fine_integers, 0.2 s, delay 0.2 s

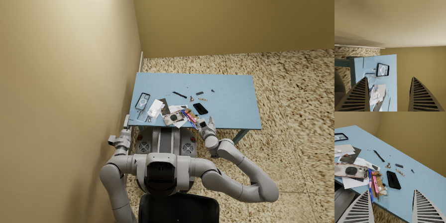R 370 -256 195, 77 2 -64, 34 -86 38, 99. L 362 260 154, 93 2 -37, 37 -2 93, 100. Camera -196 -41 1354, 48 3 -88, 4 -100 -1
37039,-25557,19479,25664,7260,12209,9899,36155,25974,15396,14943,14763,10352,10002

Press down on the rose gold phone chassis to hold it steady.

40198,-20290,16223,26887,9353,12082,2340,36699,21946,14365,16521,13207,10780,2359
